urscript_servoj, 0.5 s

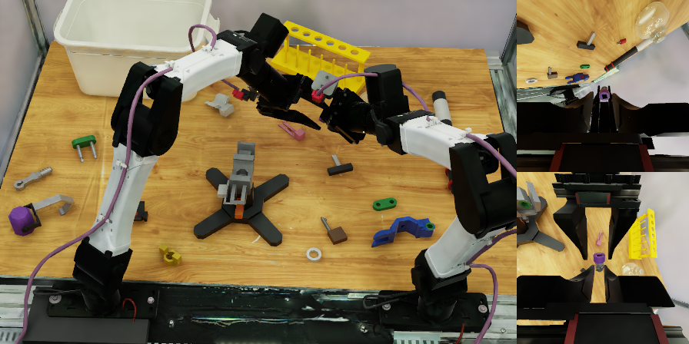R joints 22 77 44 0 -21 -43, 348 -125 155, 60 62 -50, 80 -43 43, 16. L joints -35 125 108 -46 31 -96, 361 -89 161, 4 -65 -76, 80 -43 41, 38. Camera -668 0 1199, 64 2 -77, 3 -100 0
servoj([0.3799, 1.3479, 0.7746, 0.0067, -0.3651, -0.7456]) # right
rq_move(210) # right
servoj([-0.6152, 2.1749, 1.8928, -0.7998, 0.5347, -1.6813]) # left
rq_move(147) # left

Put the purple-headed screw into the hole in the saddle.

servoj([0.3799, 1.3479, 0.7746, 0.0049, -0.3650, -0.7456]) # right
rq_move(255) # right
servoj([-0.6155, 2.1681, 1.8933, -0.7944, 0.5361, -1.6804]) # left
rq_move(148) # left
